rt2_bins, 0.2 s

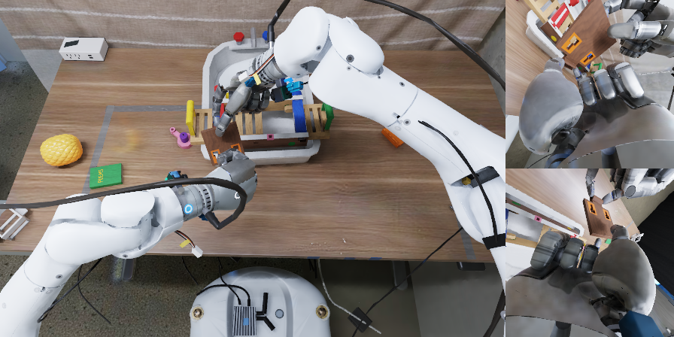R 535 79 294, -53 31 -79, -85 -17 51, 32, tips -50 -141 234, -47 -182 234, -20 -142 134, 1 -143 131, 21 -149 123. L 479 61 219, 85 17 -50, 25 -96 9, 24, tips -65 149 218, -65 184 219, -32 149 122, -11 150 120, 9 156 112. Camera 158 9 845, 46 1 -89, -1 -100 -1

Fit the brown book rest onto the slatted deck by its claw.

0 127 129 127 128 128 128 172 128 128 128 128 128 128 128 128 128 128 128 128 128 128 128 128 128 128 128 128 128 255 128 128 128 128 128 128 128 128 128 128 128 128 128 128 128
